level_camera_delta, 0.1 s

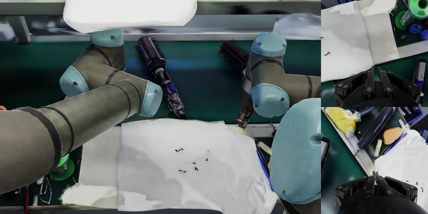R 259 829 597, 0 100 -1, -54 -1 -84, 4. L -119 826 626, 0 100 0, -97 0 23, 14. Camera 880, 1 78 62, 100 -1 0

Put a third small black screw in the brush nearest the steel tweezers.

R548499535501511500497 L569500472500497500501
